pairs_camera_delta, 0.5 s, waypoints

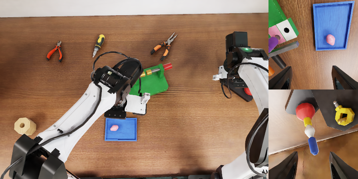R 424 -42 804, 67 17 72, 12 -99 12, 43. L -60 65 767, -5 32 94, -7 94 -33, 51. Camera 883, -1 -36 -93

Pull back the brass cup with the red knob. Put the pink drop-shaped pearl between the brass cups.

R: position x=-41 y=-13 z=+2 rotation rx=+14.9 ry=-13.6 rz=+19.1 grip=+1 | L: position x=-21 y=+56 z=+28 rotation rx=+1.0 ry=+6.3 rz=-25.8 grip=+1
